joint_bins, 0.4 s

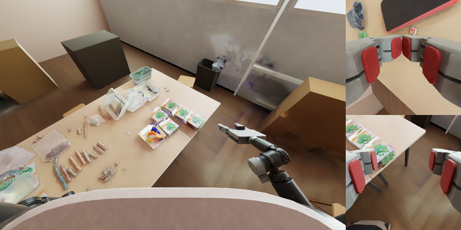R joints -108 91 -115 117 -27 -57 -156, 535 -399 326, 74 1 -67, 0 -100 -1, 105. L joints -85 -82 131 -10 -1 45 -89, -99 716 33, -52 47 -71, 53 -48 -70, 12. Torso joints 351. Base. Camera 80 -1 1042, 61 0 -79, 0 -100 0

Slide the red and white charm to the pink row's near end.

129 127 126 133 129 122 127 253 129 133 136 127 118 125 130 29 122 128 128 128
